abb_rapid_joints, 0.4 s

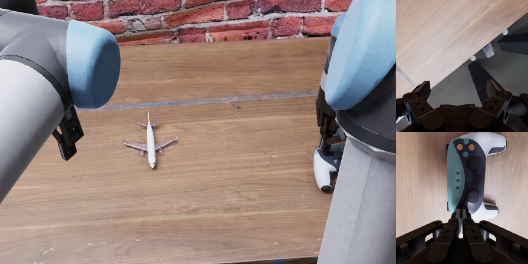R joints -197 -75 117 -132 -90 69, 519 -266 81, 0 0 -100, -100 -8 0, 1. L joints -203 -116 115 -90 -91 17, 335 252 322, 0 -1 -100, -63 -78 1, 85. Camera -193 76 845, 71 -7 -70, -9 -100 0
T_ROB_R: MoveAbsJ [-196.8,-74.8,117.1,-132.5,-90.2,68.7], vmax, fine, tool0;
T_ROB_R: g_MoveTo 1.2;
T_ROB_L: MoveAbsJ [-202.9,-115.8,115.0,-89.5,-90.6,16.6], vmax, fine, tool0;
T_ROB_L: g_MoveTo 84.9;

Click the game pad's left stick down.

T_ROB_R: MoveAbsJ [-197.0,-74.5,117.5,-133.2,-90.1,68.6], vmax, fine, tool0;
T_ROB_R: g_MoveTo 0.1;
